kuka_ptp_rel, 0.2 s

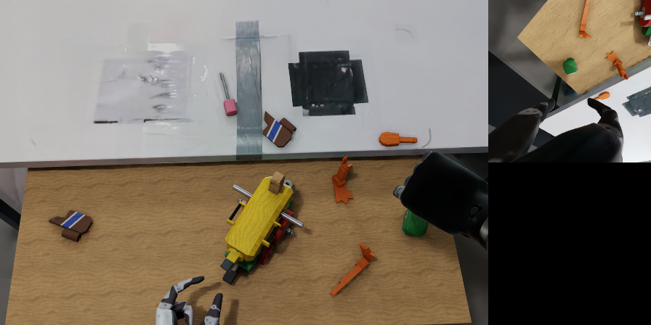R joints -71 -78 74 -35 -28 8 29, 394 -264 195, 24 -26 -94, 59 80 -7, 44, tips 0 96 172, 1 158 187, -13 98 116, -31 103 119, -51 105 116. L joints 18 6 -40 -16 11 2 50, 294 44 51, 74 -61 28, 64 77 -1, 32, tips 36 90 174, 37 140 185, 37 94 119, 53 96 115, 70 102 112. Camera 126 -17 905, 42 2 -91, 4 -100 0

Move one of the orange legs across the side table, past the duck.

R: PTP_REL {A1 4.93, A2 0.25, A3 2.80, A4 -7.76, A5 -14.01, A6 10.85, A7 3.46}
R: GRIP(35.6)
R: SET_thumb({thumb_x 0.0, thumb_y 1.6, thumb_z -0.5})
R: SET_index({index_x 0.0, index_y -3.1, index_z -0.1})
L: GRIP(38.2)
